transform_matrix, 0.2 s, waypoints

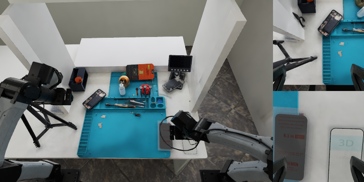R 204 -210 64, 35 10 -93, 4 -100 -9, 95. L 273 343 296, 44 2 -90, 0 -100 -3, 98. Camera -117 -12 907, 57 3 -82, 1 -100 -3
right matrix: 0.938 0.045 0.345 0.204 0.012 -0.995 0.096 -0.210 0.348 -0.086 -0.934 0.064; gripper: 0.095
left matrix: 0.896 -0.001 0.443 0.273 -0.012 -1.000 0.022 0.343 0.443 -0.025 -0.896 0.296; gripper: 0.098

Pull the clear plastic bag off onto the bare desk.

right matrix: 0.753 -0.124 0.647 0.208 -0.155 -0.988 -0.008 -0.186 0.640 -0.094 -0.763 0.059; gripper: 0.098
left matrix: 0.896 -0.002 0.444 0.273 -0.013 -1.000 0.022 0.344 0.444 -0.026 -0.896 0.296
